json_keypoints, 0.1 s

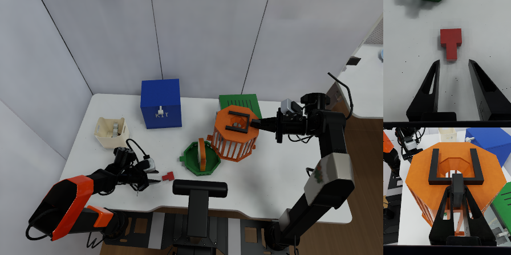R 282 -182 317, 17 95 -27, 98 -18 -1, 12. L 180 162 49, 25 -70 -67, -94 -33 -1, 36. Camera -150 5 933, 55 3 -84, 6 -100 0
{"right": {"points": [260.9, -296.1, 349.8, 266.1, -179.6, 317.4, 297.5, -185.4, 317.2]}, "left": {"points": [150.0, 246.2, 128.9, 153.4, 152.8, 48.5, 206.5, 171.3, 49.0]}}

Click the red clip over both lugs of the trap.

{"right": {"points": [261.1, -296.2, 349.5, 272.2, -180.7, 317.1, 291.8, -184.4, 317.0]}, "left": {"points": [146.1, 252.6, 123.3, 150.6, 157.3, 45.3, 203.3, 177.2, 44.3]}}
